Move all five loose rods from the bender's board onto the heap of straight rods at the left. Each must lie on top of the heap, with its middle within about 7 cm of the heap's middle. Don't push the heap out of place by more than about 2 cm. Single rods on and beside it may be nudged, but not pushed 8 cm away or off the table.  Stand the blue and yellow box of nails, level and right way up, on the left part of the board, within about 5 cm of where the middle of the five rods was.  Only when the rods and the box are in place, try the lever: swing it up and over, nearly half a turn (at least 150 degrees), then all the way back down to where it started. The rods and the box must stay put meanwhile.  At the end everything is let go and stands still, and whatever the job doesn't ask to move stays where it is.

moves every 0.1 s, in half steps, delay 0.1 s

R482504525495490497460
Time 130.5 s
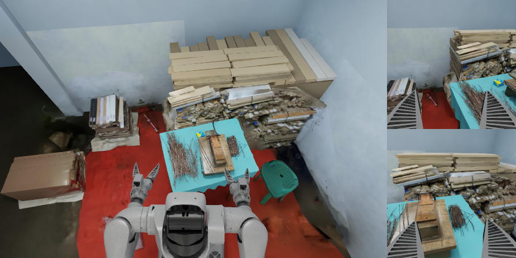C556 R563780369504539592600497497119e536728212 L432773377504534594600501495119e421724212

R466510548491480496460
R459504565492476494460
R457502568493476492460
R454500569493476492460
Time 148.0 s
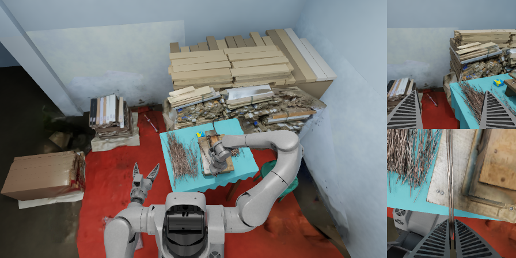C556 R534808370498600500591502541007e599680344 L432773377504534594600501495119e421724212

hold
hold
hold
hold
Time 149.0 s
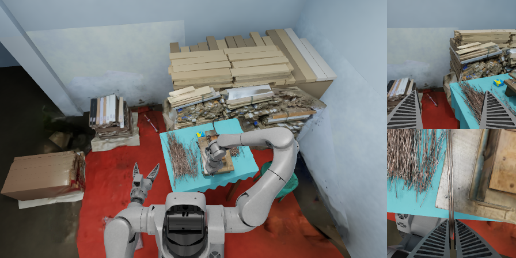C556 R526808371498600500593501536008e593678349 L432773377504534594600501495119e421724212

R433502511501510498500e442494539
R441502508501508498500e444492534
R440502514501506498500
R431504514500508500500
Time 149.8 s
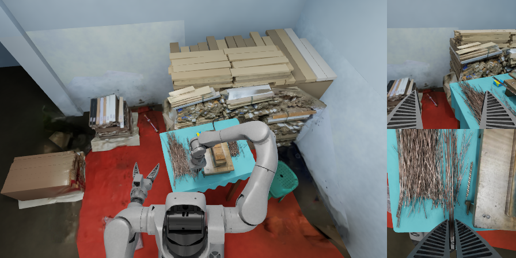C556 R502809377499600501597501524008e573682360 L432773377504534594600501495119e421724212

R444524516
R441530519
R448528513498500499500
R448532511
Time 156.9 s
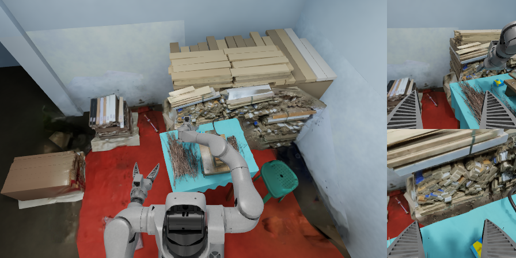C556 R496818472512573568599495488115e541719361 L432773377504534594600501495119e421724212

R522524506
R524526505
R523520507
R520516505
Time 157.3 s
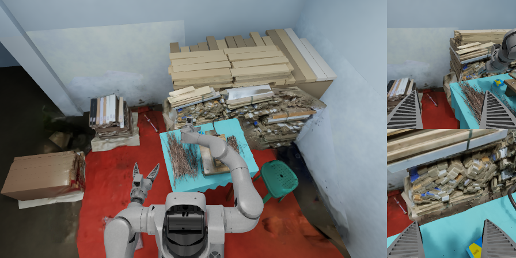C556 R500823473511573568599495488115e542722360 L432773377504534594600501495119e421724212

R516514503
R512510503
R509508504
R510508502
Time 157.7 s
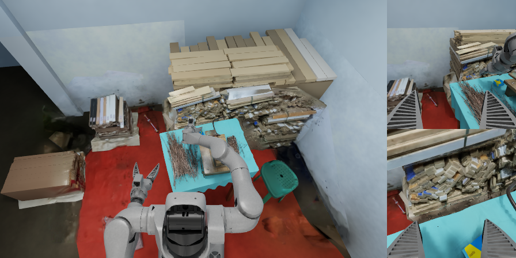C556 R502824473511572568599496488115e543723359 L432773377504534594600501495119e421724212

R510510502
R510510502
R506508501
R503504499
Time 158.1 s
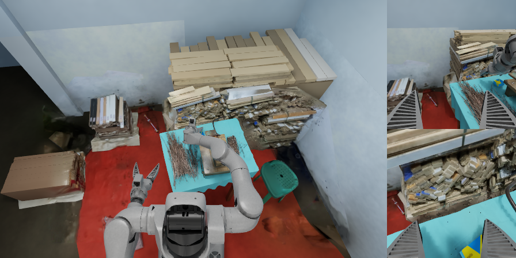C556 R503826474512572568599496488115e543724359 L432773377504534594600501495119e421724212

hold
hold
hold
hold
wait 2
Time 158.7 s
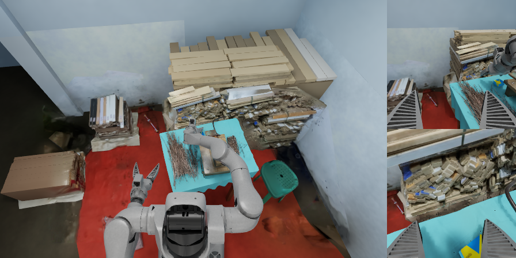C556 R503826474511572568599495488115e544724359 L432773377504534594600501495119e421724212

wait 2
R508508502
R514514502
R520522500
R519524498
R514526493
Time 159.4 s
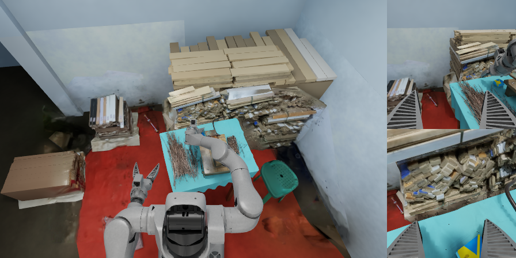C556 R506829474511572568599495489115e544726358 L432773377504534594600501495119e421724212

R511526492
R493516490
R480508486
R469502486
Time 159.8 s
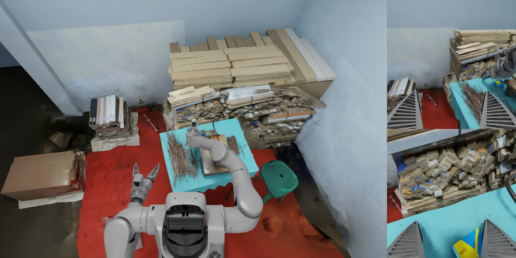C556 R506832472512572568599495489115e544728357 L432773377504534594600501495119e421724212

R467502485
R465502481
R465502481
R475502486
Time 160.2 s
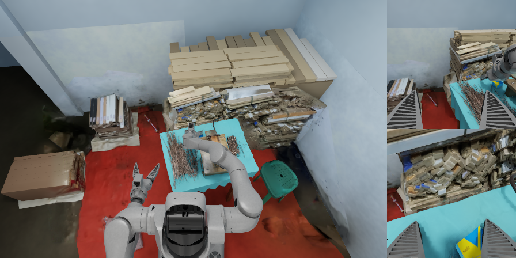C556 R501832469512572569599494489116e542728357 L432773377504534594600501495119e421724212

R486502493
R498484495497500501500e518486508
R503466493496496500500
R512466488486484496500
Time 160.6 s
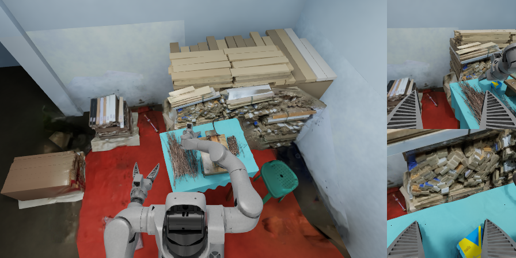C556 R499830467511573567599494490116e543725358 L432773377504534594600501495119e421724212

R512474484480476495500
R511478481477474493500
R515480478477472492500
R508486488487484494500
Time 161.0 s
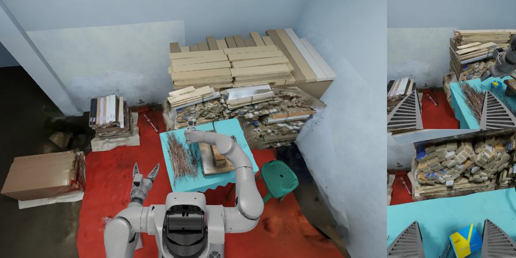C556 R500827462502583556599490511116e550715362 L432773377504534594600501495119e421724212

R509486491489486495500
R505490485486482496500
R508486488486484496500
R506490496493492497500
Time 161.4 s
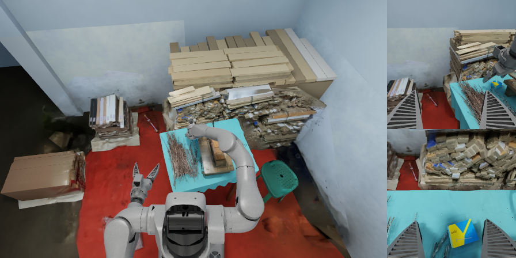C556 R502825459499587549597489522116e551710363 L432773377504534594600501495119e421724212

R504492497495492497500
R502494492495490497500
R503492493493490497500
R503492493493490497500
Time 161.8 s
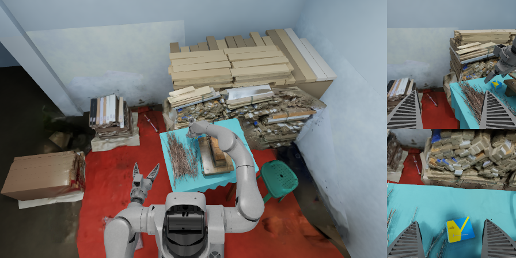C556 R502824458498590545595488529116e551709364 L432773377504534594600501495119e421724212

R503492493493490497500
R503492495495492497500
R500494500
Re496508498
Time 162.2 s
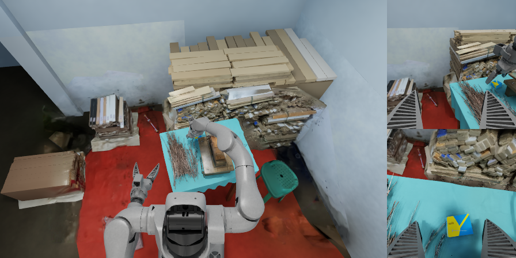C556 R503824456497591541593488534116e549708364 L432773377504534594600501495119e421724212

hold
R502504496
hold
hold
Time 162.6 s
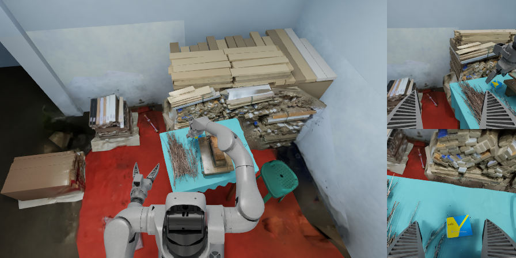C556 R503823456497591541593488535116e549708364 L432773377504534594600501495119e421724212

hold
hold
hold
hold
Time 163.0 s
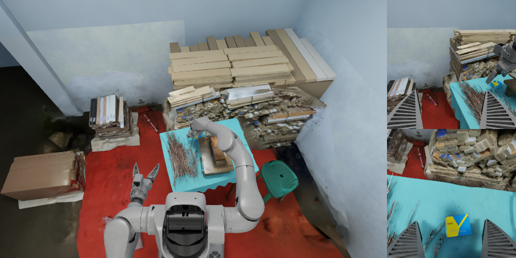C556 R503823456497591541593488534116e550709364 L432773377504534594600501495119e421724212

hold
hold
R512508503502512501460
R526516506504522502460
R519514502501516503477
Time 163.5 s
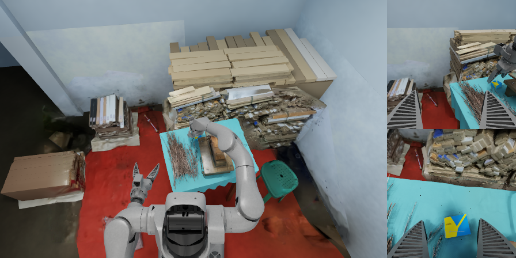C556 R505825457500591543595487527072e550710363 L432773377504534594600501495119e421724212

R511518501499510502500
R508520502502508501500
R505524498500506500500
R501520498
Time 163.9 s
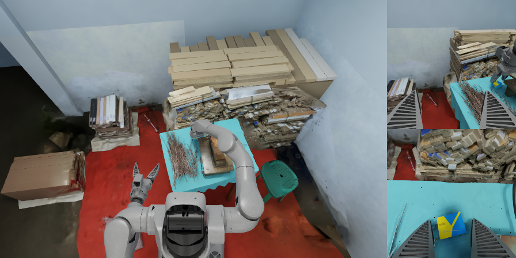C556 R508828458502590543597487521072e550713363 L432773377504534594600501495119e421724212

R499516497
R498516495
R502514496
R503514495
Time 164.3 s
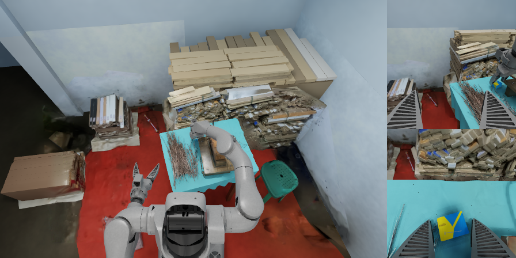C556 R507830458502590543597488521073e548716362 L432773377504534594600501495119e421724212

R504514495
R504512497
R503508499
R503504499
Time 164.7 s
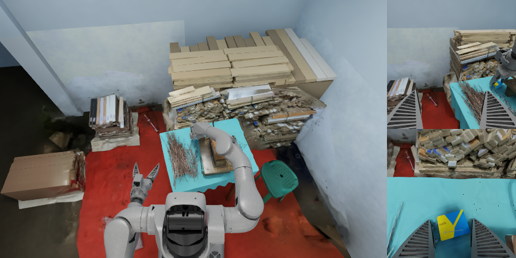C556 R507832458502590543597488521073e548717362 L432773377504534594600501495119e421724212

R504502497
R504502497
R504502497
hold
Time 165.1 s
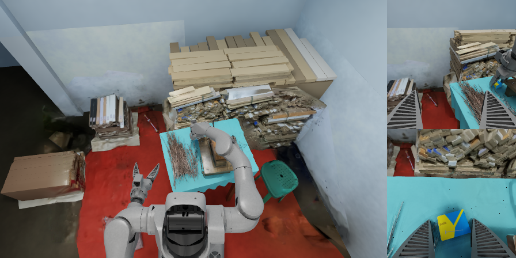C556 R507833457502590543597488521073e548717362 L432773377504534594600501495119e421724212

hold
hold
hold
hold
R500500500500500500476
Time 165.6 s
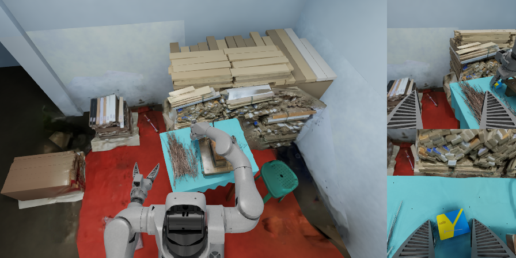C556 R508833457502590543597488521073e548717362 L432773377504534594600501495119e421724212

R500500500502500501476
R498500499500500500489
R499500502500502500492
R500502500500500500492
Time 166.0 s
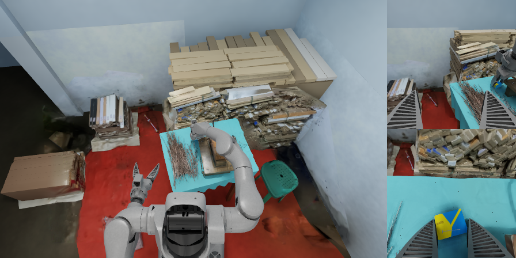C556 R508832458502590543597488521057e548717362 L432773377504534594600501495119e421724212

R499502497499500502492
hold
hold
hold
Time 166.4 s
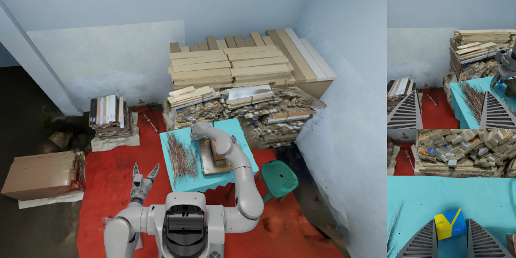C556 R507833457502591542597488521057e549716362 L432773377504534594600501495119e421724212

hold
R499488502
R499476502
R500444504
R499420506
R499406511
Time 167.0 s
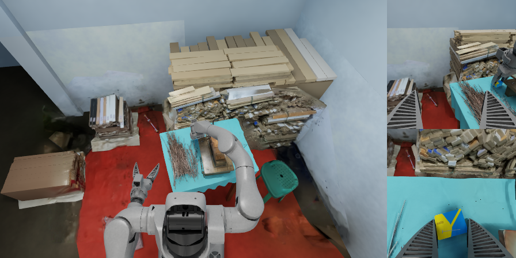C556 R508825456502591542597488521057e552710363 L432773377504534594600501495119e421724212

R500406509
R499408506e527456504
R501408507e523462502
R506448505
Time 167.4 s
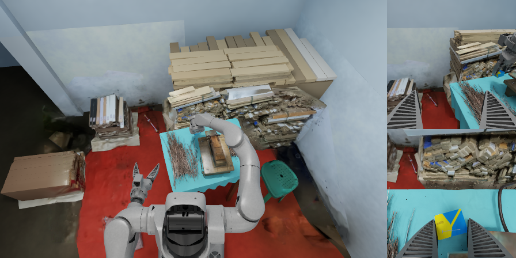C556 R507808457501591542597489521057e556702365 L432773377504534594600501495119e421724212

R504478506
R497494501
R497494501
R496494503
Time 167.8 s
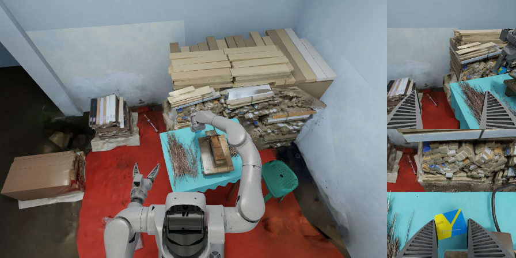C556 R508806457502591542597488521057e557700365 L432773377504534594600501495119e421724212

R496494503
R498496504
hold
hold
hold
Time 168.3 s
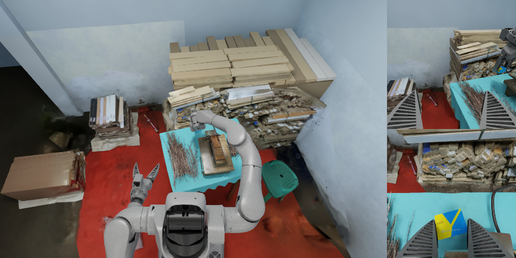C556 R508805457502591542597488521057e559699364 L432773377504534594600501495119e421724212

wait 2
R504500469500510500490
R508500440500518500490
R513498435502522501490
R514496438502522501490
R514498433502520501490
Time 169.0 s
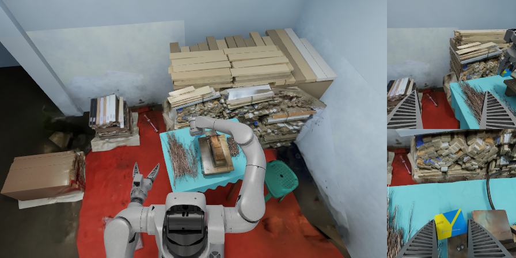C556 R509806444508591542599488508057e565696364 L432773377504534594600501495119e421724212

R513498435502518501490e525468494
R515498434502516501490e522460495
R520492439503512499490
R519494440500510500490
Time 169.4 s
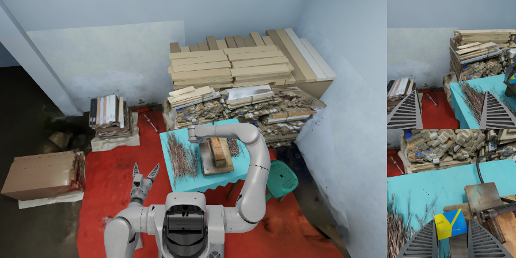C556 R512805430512590541599488497057e570691362 L432773377504534594600501495119e421724212

R525500437500506500490
R526502435e522460490
R525500441e513452491
R510490469
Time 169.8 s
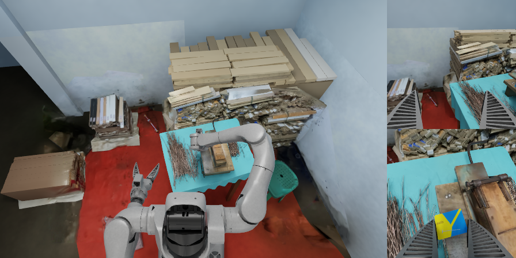C556 R516806417513591540599488495057e575687361 L432773377504534594600501495119e421724212

R508504477
R514518475e494482499
R513520477e488480501
R505510485
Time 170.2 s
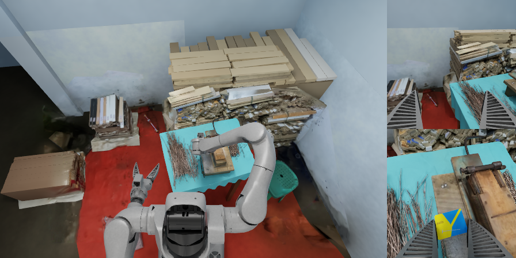C556 R518808412513591540599488495057e575683360 L432773377504534594600501495119e421724212

R506510487
R508510488
R507510490e490488502
R507512490e488486503
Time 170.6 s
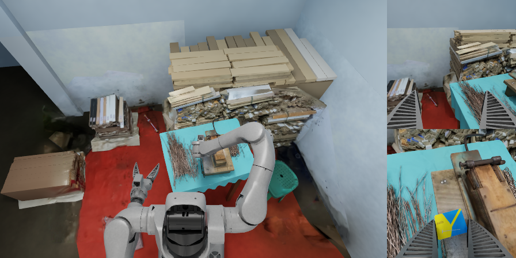C556 R518810410513591540599488495057e574681360 L432773377504534594600501495119e421724212

R504504495
R504506497
R505510498
R504510500
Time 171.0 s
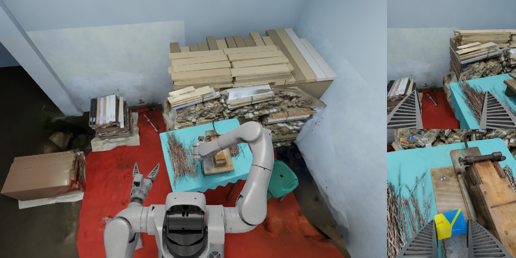C556 R518811409513590541599488495057e573680360 L432773377504534594600501495119e421724212

R504510500
R504506500
R506504501
R506504501
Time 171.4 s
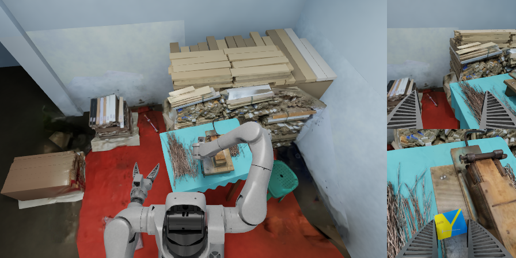C556 R518811409513591541599488495057e573681361 L432773377504534594600501495119e421724212

R504504502
hold
hold
hold
R502500501500502500514
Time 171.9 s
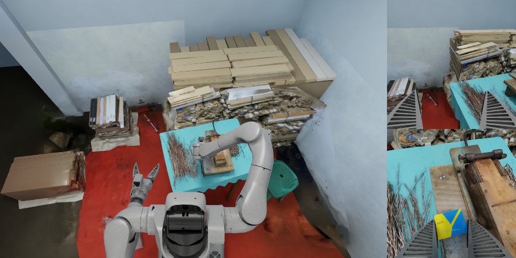C556 R519812409513590541599488495057e573681361 L432773377504534594600501495119e421724212

R502500501500502500509
R503502499500502500506
hold
hold
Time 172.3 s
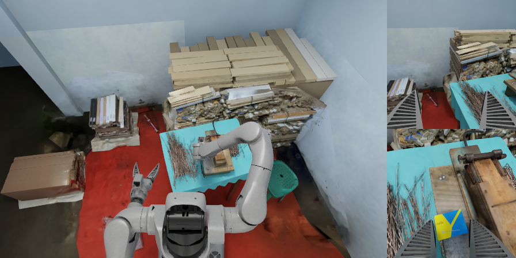C556 R519812409513590541599489494065e573681361 L432773377504534594600501495119e421724212

hold
R501492498
R500484500
R496440500
R491400500
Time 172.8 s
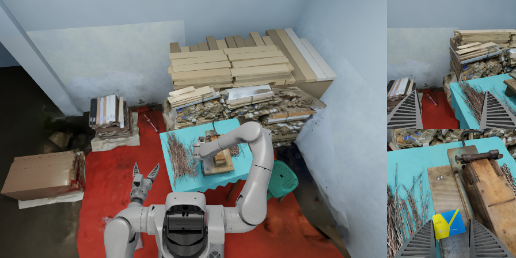C556 R519808408514591540599488493065e574678359 L432773377504534594600501495119e421724212

R496394527504494502500
R507406552507490503500
R515442567508488506500
R522470575510488507500
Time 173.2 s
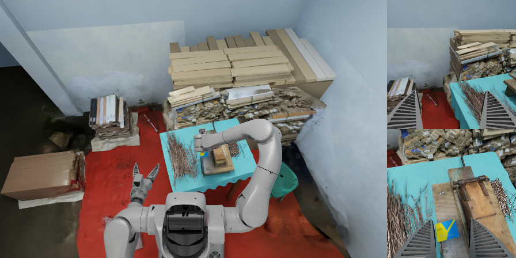C556 R520791416509589544600491498065e579669355 L432773377504534594600501495119e421724212

R528488573508488506500
R515492544505494504500
R517492543505494503500
R519492558506488505500
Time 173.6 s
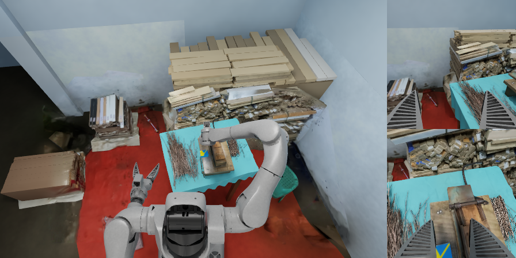C556 R523790427503588548600494504065e584669352 L432773377504534594600501495119e421724212

R529490569508488506500
R519492544505494503500
R517496543505494503500
R519498558506490505500
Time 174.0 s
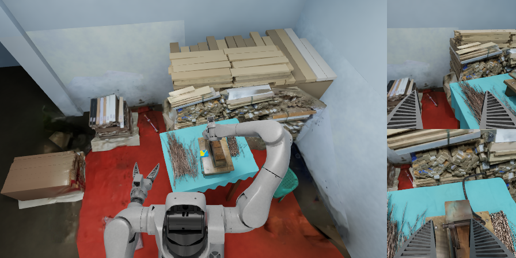C556 R527788438497585553599497510065e587670351 L432773377504534594600501495119e421724212

R530502567506490505500
R520504538504494502500e514524498
R518514537502496501500e509532504
R516522551501494503500
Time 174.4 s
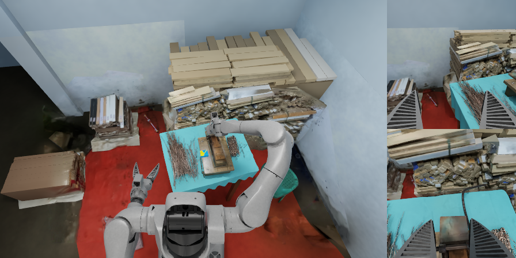C556 R531789449492583556599499515065e589674351 L432773377504534594600501495119e421724212

R523526564503492504500
R512516536502494501500
R512528530
R513540544500496500500
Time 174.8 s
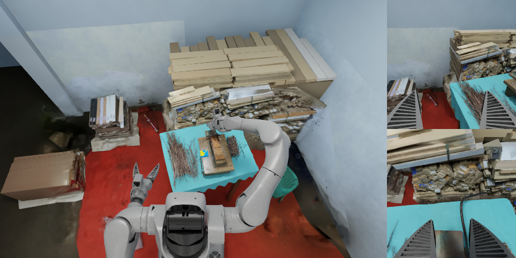C556 R535793459490582557598500518065e588680353 L432773377504534594600501495119e421724212

R517548554e482558520
R511532529e490540511
R510540522
R507548537
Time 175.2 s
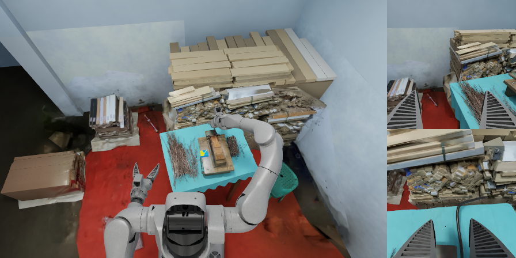C556 R538799468489581557598501519065e584688356 L432773377504534594600501495119e421724212

R508552544
R503538526
R500532518
R501528521
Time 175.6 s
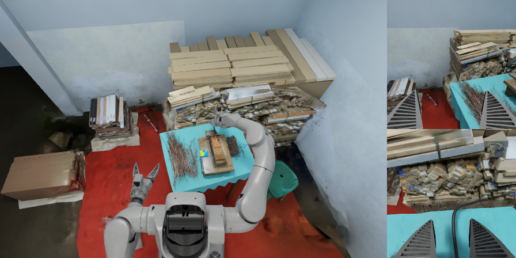C556 R540807475489581557598500519065e578695359 L432773377504534594600501495119e421724212

R501528521
R499524515
R498520510
R497516507
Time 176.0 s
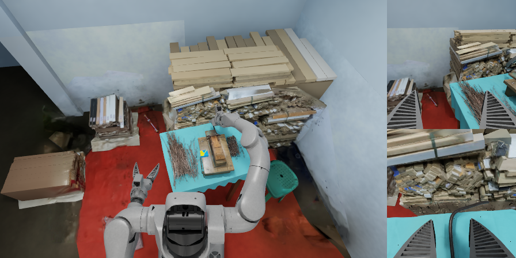C556 R541811479489581557598500519065e574701360 L432773377504534594600501495119e421724212

R497514507
R497512505
R498510504
R496510503
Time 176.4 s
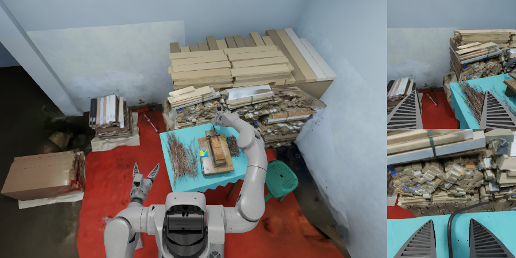C556 R541813481489581557598500519065e572705361 L432773377504534594600501495119e421724212

R496510505
R496508503
R496504500
R496502498
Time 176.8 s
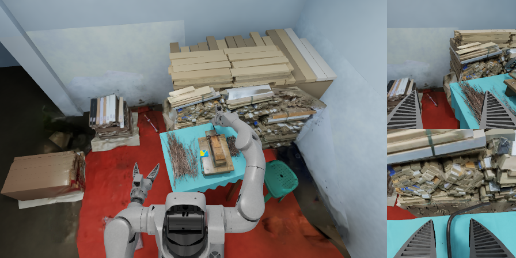C556 R541814482489581557598500519065e570707361 L432773377504534594600501495119e421724212

R495502497
R495500496
R497500496
hold
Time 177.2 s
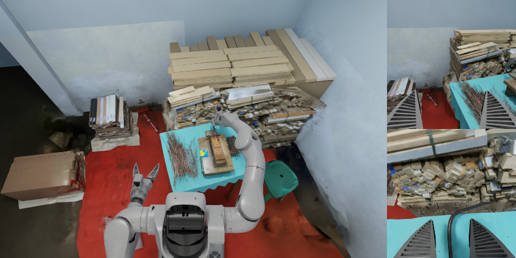C556 R541815481488582557598500520065e570707361 L432773377504534594600501495119e421724212

hold
hold
hold
hold
Re511528492
